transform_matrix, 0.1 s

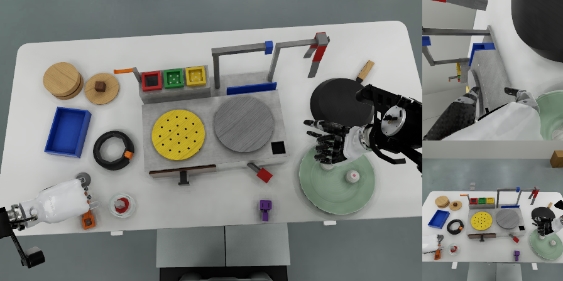R 414 -220 69, 54 73 -41, -25 -32 -91, 38, tips 0 120 195, 1 176 211, -15 120 159, -37 126 155, -58 132 150. L 259 327 9, 3 -8 -100, 32 -94 8, 27, tips 5 104 200, 7 166 213, 18 115 159, 40 119 155, 62 123 151. Camera 146 -8 861, 30 2 -95, -5 -100 -4
right matrix: 0.801 -0.250 0.545 0.414 -0.599 -0.324 0.732 -0.220 -0.006 -0.913 -0.409 0.069; gripper: 0.038; thumb: 0.000 0.120 0.195; index: 0.001 0.176 0.211; middle: -0.015 0.120 0.159; ring: -0.037 0.126 0.155; little: -0.058 0.132 0.150
left matrix: 0.947 0.320 0.032 0.259 0.321 -0.944 -0.076 0.327 0.006 0.082 -0.997 0.009; gripper: 0.027; thumb: 0.005 0.104 0.200; index: 0.007 0.166 0.213; middle: 0.018 0.115 0.159; ring: 0.040 0.119 0.155; little: 0.062 0.123 0.151

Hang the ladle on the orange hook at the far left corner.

right matrix: 0.801 -0.249 0.545 0.414 -0.599 -0.324 0.732 -0.220 -0.006 -0.913 -0.408 0.069; gripper: 0.036
left matrix: 0.947 0.319 0.033 0.258 0.321 -0.944 -0.076 0.326 0.007 0.082 -0.997 0.006; gripper: 0.000; thumb: 0.006 0.110 0.200; index: 0.007 0.159 0.212
